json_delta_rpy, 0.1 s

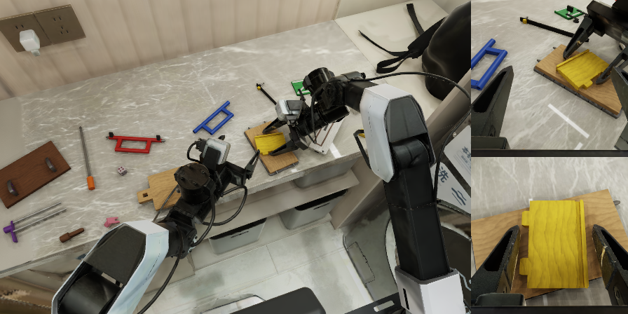R 470 -214 28, 12 79 -60, 99 -13 3, 65. L 444 -116 85, 68 -72 -13, -72 -69 5, 88. Camera 81 10 675, 49 -16 -85, -31 -95 0

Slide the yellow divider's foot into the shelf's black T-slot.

{"right": {"position": {"x": 0.3, "y": -0.2, "z": 0.4}}}
